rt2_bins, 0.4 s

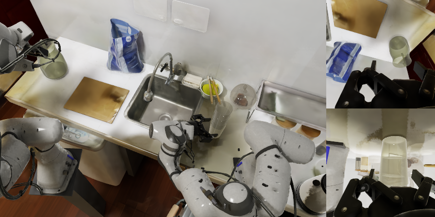R 185 -287 84, 28 -89 -37, 95 31 -2, 89. L 345 532 385, 47 -1 -88, 0 100 -1, 88. Camera -428 -56 1222, 53 2 -85, 4 -100 0

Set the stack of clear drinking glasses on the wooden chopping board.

0 132 117 128 129 128 127 0 128 128 128 128 128 128 1
